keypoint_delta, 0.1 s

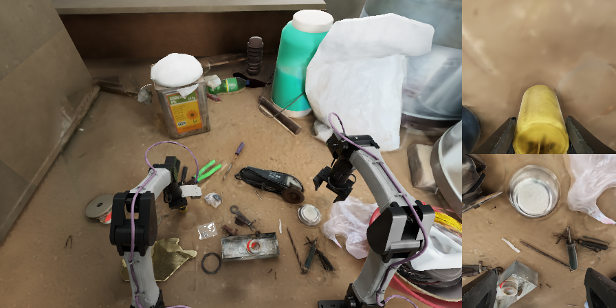R 341 715 411, -8 99 -8, 72 0 -69, 65. L -213 863 449, 12 99 2, 29 -2 -96, 35. Camera 916, 0 77 64, 100 1 0

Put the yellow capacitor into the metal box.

R500500500503500497497500503 L510446496499501509502500497
